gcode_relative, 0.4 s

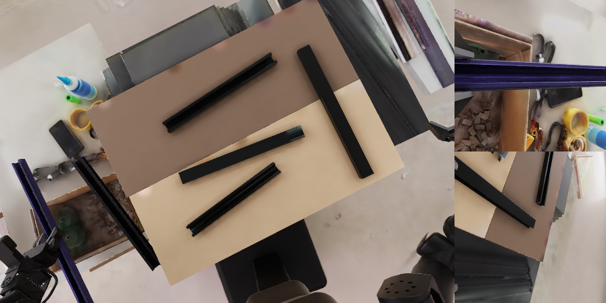R 360 -534 217, 71 41 -58, 50 -87 0, 107. L 386 600 16, 51 5 -86, 12 -99 1, 37. Camera 396 -24 919, 5 1 -100, -35 -94 -3

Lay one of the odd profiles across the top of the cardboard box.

T2 G91 G1 X0.8 Y-0.4 Z-8.3 A0.0 B0.0 C0.0 S0.0
